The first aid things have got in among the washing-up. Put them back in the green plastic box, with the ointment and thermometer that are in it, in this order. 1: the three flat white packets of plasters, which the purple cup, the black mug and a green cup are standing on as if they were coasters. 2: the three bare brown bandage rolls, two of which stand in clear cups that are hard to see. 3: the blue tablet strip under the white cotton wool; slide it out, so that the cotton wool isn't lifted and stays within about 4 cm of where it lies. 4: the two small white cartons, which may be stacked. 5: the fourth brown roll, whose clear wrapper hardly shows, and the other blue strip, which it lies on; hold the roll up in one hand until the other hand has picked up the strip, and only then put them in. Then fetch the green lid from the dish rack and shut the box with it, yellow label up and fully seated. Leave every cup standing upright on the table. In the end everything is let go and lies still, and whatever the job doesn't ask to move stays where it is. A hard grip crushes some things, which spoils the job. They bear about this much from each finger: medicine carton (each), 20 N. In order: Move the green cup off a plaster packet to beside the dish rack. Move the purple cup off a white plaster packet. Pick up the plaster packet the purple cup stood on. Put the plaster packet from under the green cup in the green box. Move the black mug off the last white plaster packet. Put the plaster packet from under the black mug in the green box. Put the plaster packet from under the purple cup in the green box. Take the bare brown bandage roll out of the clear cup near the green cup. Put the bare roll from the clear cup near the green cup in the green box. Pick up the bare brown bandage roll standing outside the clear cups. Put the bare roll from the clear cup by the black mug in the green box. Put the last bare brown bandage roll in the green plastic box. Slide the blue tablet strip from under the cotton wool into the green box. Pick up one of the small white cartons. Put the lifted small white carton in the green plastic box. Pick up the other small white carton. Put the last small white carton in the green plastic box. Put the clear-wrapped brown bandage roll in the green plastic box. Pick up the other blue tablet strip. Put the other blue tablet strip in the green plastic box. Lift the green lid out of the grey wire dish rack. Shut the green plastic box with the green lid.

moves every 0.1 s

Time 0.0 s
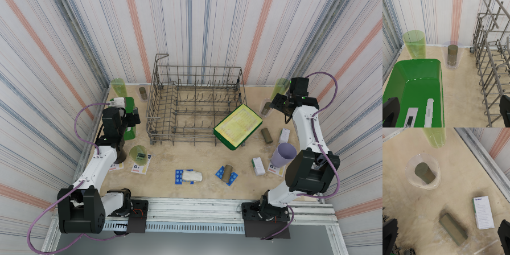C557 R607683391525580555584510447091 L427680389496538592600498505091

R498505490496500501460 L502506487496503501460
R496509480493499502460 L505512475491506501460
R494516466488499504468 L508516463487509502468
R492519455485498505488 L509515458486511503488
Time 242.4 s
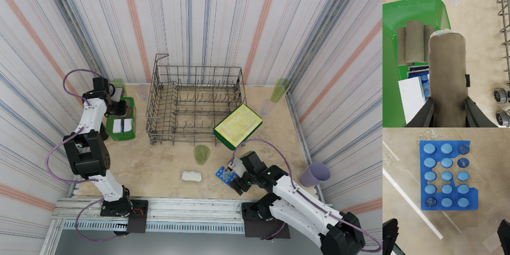C557 R552726322470592526567501574090 L417697400511588546599492492026

L494504535504493494500
L495505530503494494500
L494504523503495494500
L493500518504495495500
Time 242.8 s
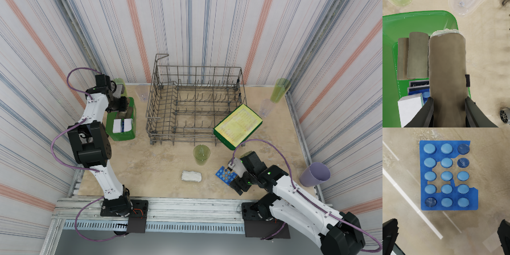C557 R552726322470592526567501574090 L415702408511589545599490496026

L493499514504496495500
L494498513504496495500
L493498512504496496500
L491497511504496496500
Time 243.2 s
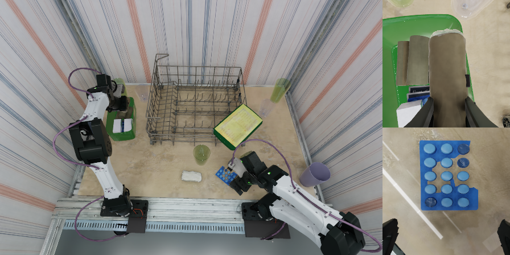C557 R552726322470592526567501574090 L415704411511589544599489498026

L491497510504496496500
L491497510504496496500
L492497510504496496500
L493495508504497496500
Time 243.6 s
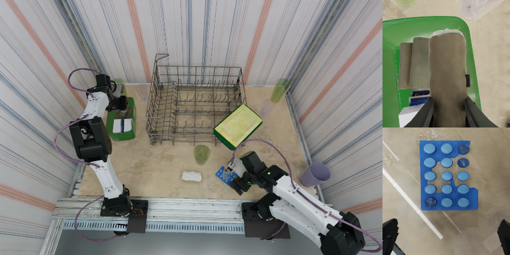C557 R552726322470592526567501574090 L413706412510589544599489500026

L495494507504497496500
L496492506504497496500
L496492505504498496500
L496492505504498496500
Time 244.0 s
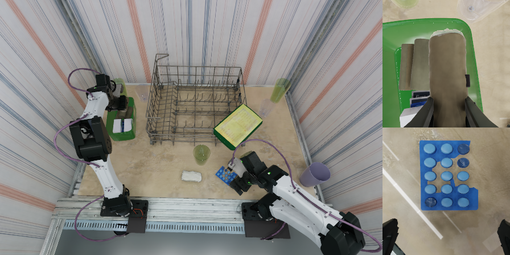C557 R552726322470592526567501574090 L413706413510589545599489500026

L497493504504498496500
L497493504504498496500
L497493505504498496500
L497493504504498496500
L497493504504498496500
L497493504504498496500
L497493504503498496500
L497493504503498496500
L499494504503499496500
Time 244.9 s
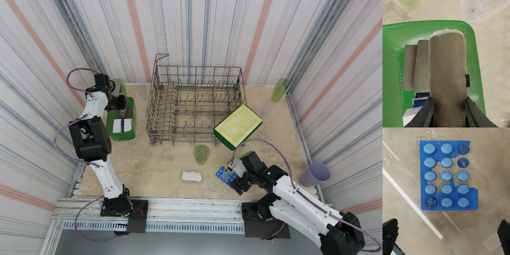C557 R552726322470592526567501574090 L411705413509589545599489501026

L501495504503499496500
L501496503503499496500
L501496503503499496500
L502496503503500496500
L502496502502500496500
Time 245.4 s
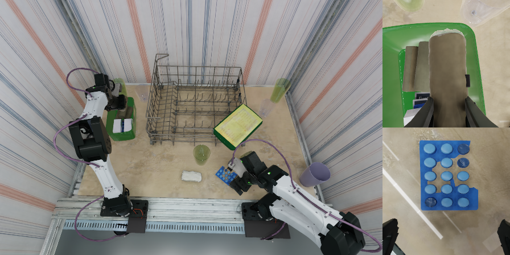C557 R552726322470592526567501574090 L411705413509588546599489502026

L502496502502500496500
L502496502502500496500
L502496502502500496500
L502496502502500496500
L502496502502500496500
L502497502502500497500
L502497502502500497500
L502497502
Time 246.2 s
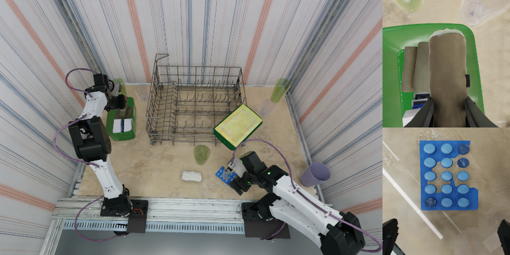C557 R552726322470592526567501574091 L411705414511588546599487502026

L502497501
L501498501
L501498501
R497508503 L501498501
R494516507500499500500 L501498501
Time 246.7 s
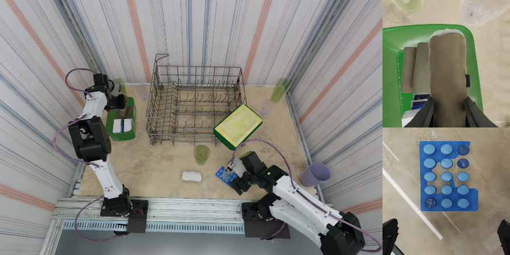C557 R552727322470592526567501574091 L411705414511588547599486502026

R492520509 L501498501
R491519510 L501498501
R491513510
R492509509503499502500
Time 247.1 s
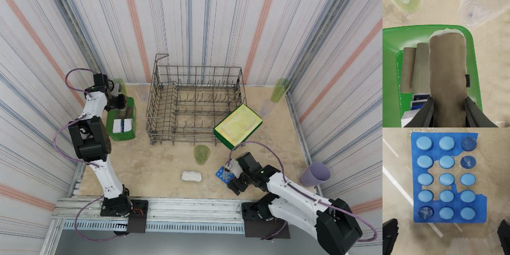C557 R551734323471593523566502575091 L412705414512588547599486502026

R493507508503499502500
R495508506
R496509505
R496509504
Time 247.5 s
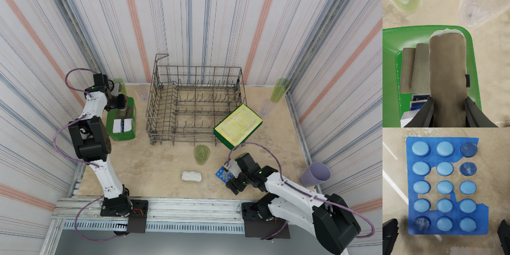C557 R550736325470592525566501575090 L412705414512587547599485502026

R497506503
R499505501
R501505498
R501505498
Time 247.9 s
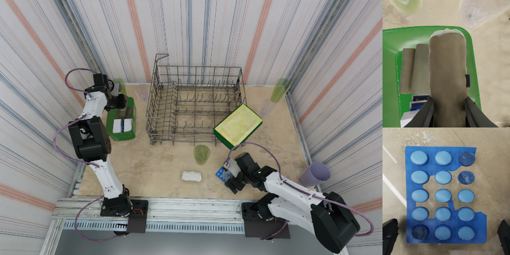C557 R549736326469591527566501575091 L412705414512587547599485502026

R502505497498500499477
R502505497498500499477
R502506497498500499488
R502505497498500499495
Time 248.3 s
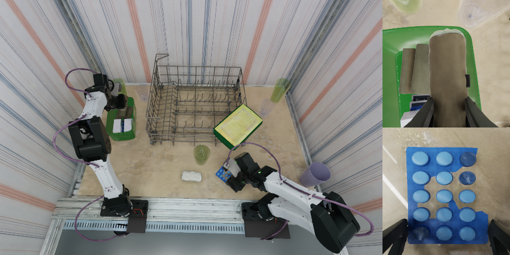C557 R548736326468591527566501575073 L412705414512587547599485502027

R502505497498500499495
R502505497498500498495
R506500494499500500505
R509495491500500501500
R513485487501500502500
R516478484501500502500
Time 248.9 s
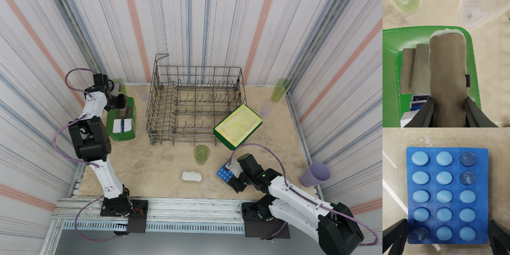C557 R549733326466589531566500575073 L412704414512587547599485502027

R514471481499499502500
R508464479498498501500
R496455481497494504500
R487450485497491508500
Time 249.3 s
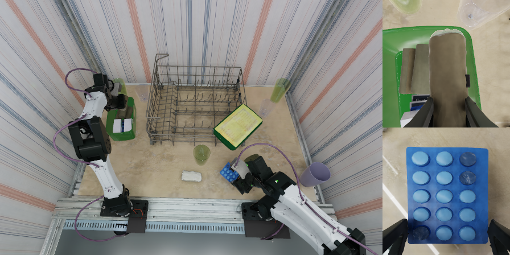C557 R551720322461585535566499575073 L412704414512587547599485502027

R481451484498490513500
R477449482501489517500
R473446481504488521500
R471442481506488523500
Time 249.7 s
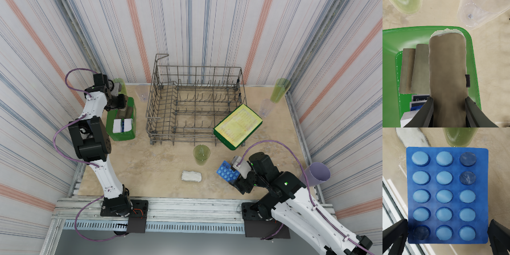C557 R545707319446577534558504582073 L412704414512587547599485502027

R470440483506489524500
R470440485506490525500
R469439489508490526500
R468435492510490528500
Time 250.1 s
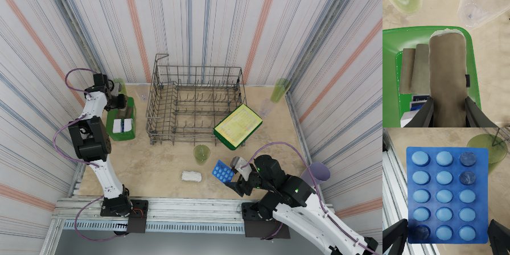C557 R537695314429562532548510587073 L412704414512587547599485502027

R468434496511490530500
R469433498512490531500
R471435501513490531500
R473440502513489531500
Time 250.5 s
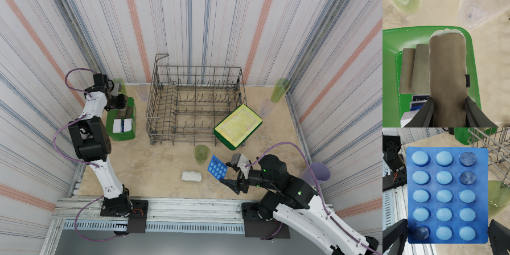C557 R530683314416544531540511591073 L412704414512587547599485502027

R474448506513488530500
R476454510513487529500
R477459516513485527500
R478463520513483525500
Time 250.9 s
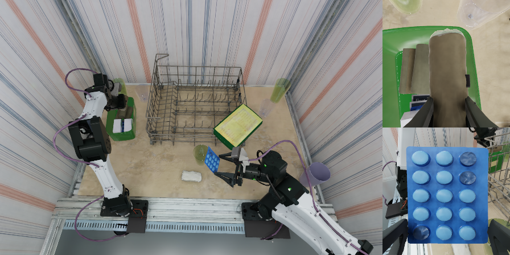C557 R523674320405518526529512595073 L412704414512587547599485502027

R481469524513482523500
R484471523514481521500
R490471512514484517500
R494474508515486515500
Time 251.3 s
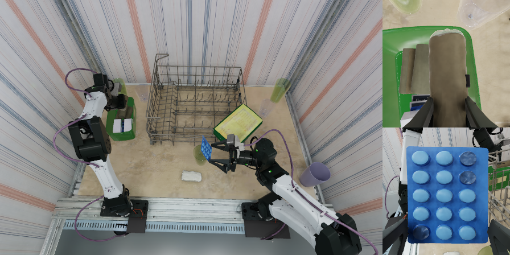C557 R518674331401504516516515598073 L412704414512587547599485502027

R498479506515488513500
R500486510513490511500
R501491506509493507500
R502492504508494506500
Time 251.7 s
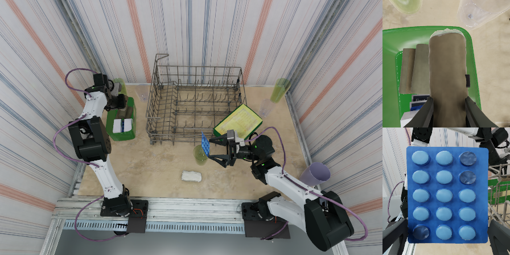C557 R517673335400495508508510599073 L412704414512587547599485502027

R502489502509495506500
R502495507507496505500
R502498508505497504500
R502497507505497504500
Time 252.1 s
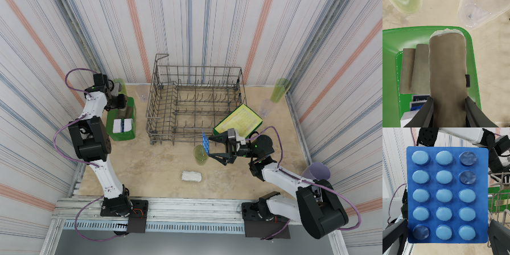C557 R517673337400491504503506600073 L412704414512587547599485502027

R502498507505497503500
R502498508505497503500
R502496506505498503500
R502494504504499502500
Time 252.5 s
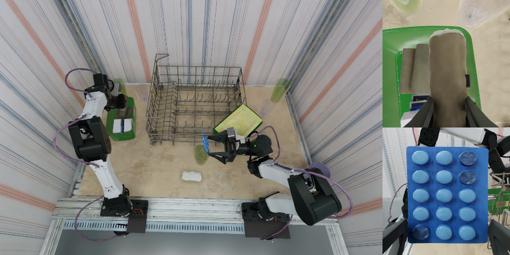C557 R517674338401489501501505600073 L412704414512587547599485502027

R502492502504499502500
R502494503503500501500
R502495503503500501500
R502496504
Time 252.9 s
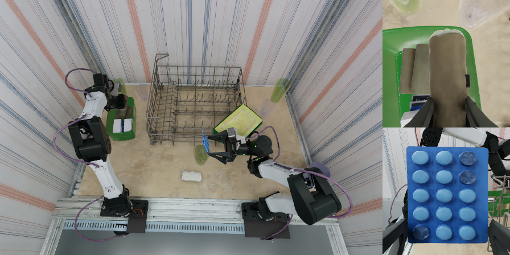C557 R517673338401489500500504600073 L412704414512587547599485502027

R502496504
R502496504
R502497505
R502497505
R502497505
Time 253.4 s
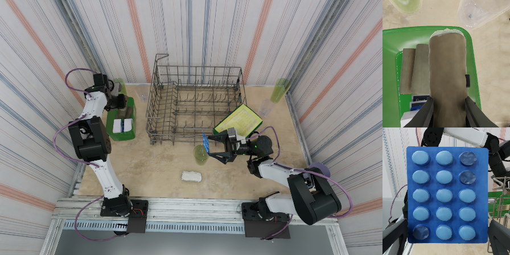C557 R517673337401488500500503600073 L412704414512587547599485502027

R502497505
R502497505
R501497504
R501497504
R501497504
R501497504
R500497504
R500497504
R500497504
R500497504
R500497504
R500497504
R500497503
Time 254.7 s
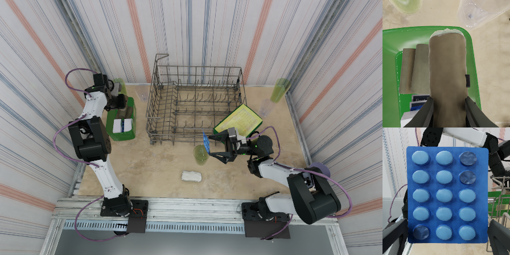C557 R517673338401488500500503600073 L412704414512587547599485502027

R500497503
R500497503
R500497503 L502512501
R500497503 L504524503
R500497503 L504537502
R500497503 L504544502
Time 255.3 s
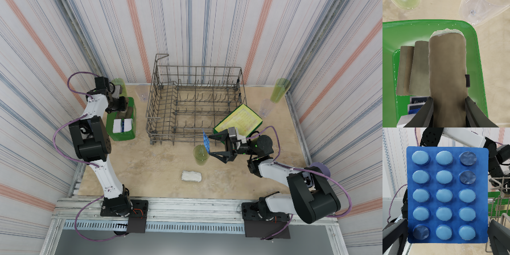C557 R517673338401488501500503600073 L412710414512587548599485502027

R500497502 L503541504
L503537506
L503530506
L503527504
